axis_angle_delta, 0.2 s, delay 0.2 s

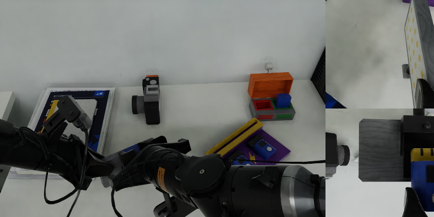R 281 100 158, 61 55 -57, -58 80 16, 33. L 275 158 134, 22 -64 -73, -80 -55 24, 14. Camera 6 29 581, 67 3 -74, 0 -100 -4

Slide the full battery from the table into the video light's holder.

right position: 0.7 0.5 -0.3; rotation: 0.13 0.92 -0.37 0.7; gripper: 2.2
left position: 0.0 -0.1 0.0; rotation: 0.30 -0.40 -0.86 0.4; gripper: 0.0
